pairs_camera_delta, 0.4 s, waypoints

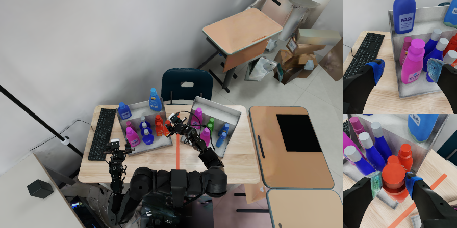R -21 55 1209, -62 -24 74, 67 -65 36, 29. L -288 146 1129, -10 -63 77, 99 -9 5, 60. Camera 1345, -2 -51 -86

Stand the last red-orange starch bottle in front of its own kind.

R: position x=-29 y=+27 z=+38 rotation rx=+0.1 ry=-2.9 rz=-3.7 grip=-29 | L: position x=+0 y=+0 z=+0
